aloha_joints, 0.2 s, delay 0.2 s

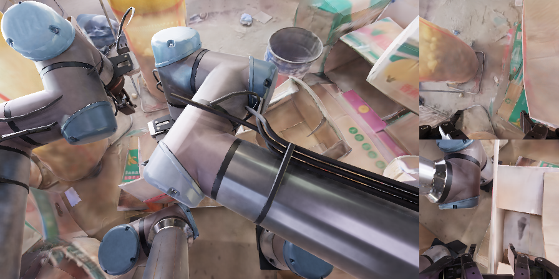R joints -27 -80 -105 -94 103 128, 235 46 473, -27 -5 -96, 87 41 -26, 53. L joints -66 -63 -120 -62 86 -91, 429 274 519, 41 11 -91, -82 -39 -42, 88. Camera 75 0 941, 43 2 -90, 2 -100 -2
[-1.157, -1.104, -2.093, -1.085, 1.499, -1.589, 1.00, -0.472, -1.393, -1.839, -1.643, 1.794, 2.238, 0.60]

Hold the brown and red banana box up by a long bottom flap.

[-1.157, -1.104, -2.093, -1.085, 1.499, -1.589, 1.00, -0.472, -1.391, -1.843, -1.639, 1.794, 2.239, 0.14]
